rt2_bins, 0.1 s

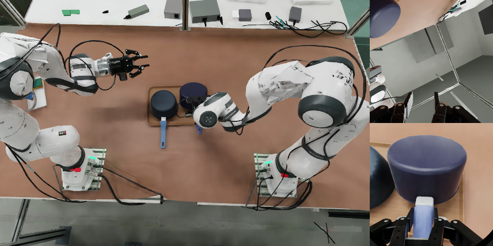R 277 -84 96, 51 8 -86, 16 -99 0, 36. L 435 174 322, 16 -98 8, 89 18 41, 40. Camera -224 -22 1153, 38 0 -93, 2 -100 1

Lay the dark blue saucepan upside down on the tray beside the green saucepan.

0 126 128 124 128 128 127 255 128 128 128 128 128 128 140
